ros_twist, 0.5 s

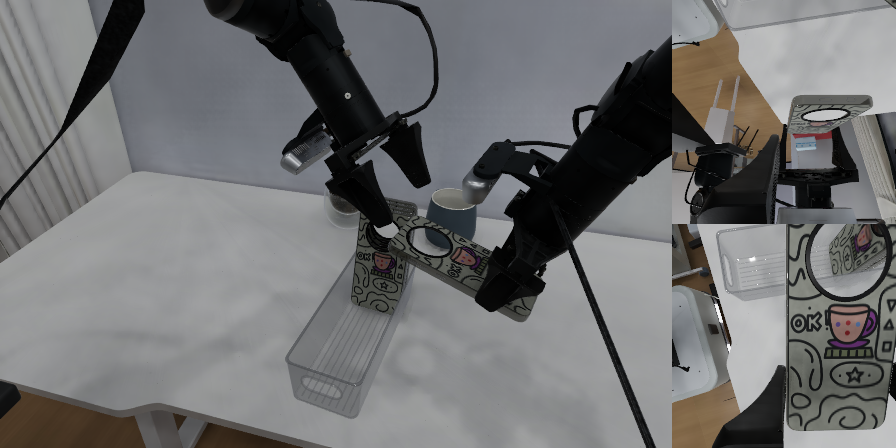R 282 -161 191, 10 36 -93, 96 -29 -1, 80. L 317 -42 255, -17 -59 -79, 96 -28 0, 97. Camera -158 -91 516, 82 21 -54, 25 -97 0

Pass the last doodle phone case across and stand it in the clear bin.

right_twist: {linear: {x: 0.000, y: 0.000, z: 0.000}, angular: {x: 0.00, y: 0.00, z: 0.00}}
right_gripper: {position: 0.068}
left_twist: {linear: {x: -0.012, y: -0.042, z: -0.063}, angular: {x: -0.01, y: 0.01, z: -0.03}}
left_gripper: {position: 0.098}
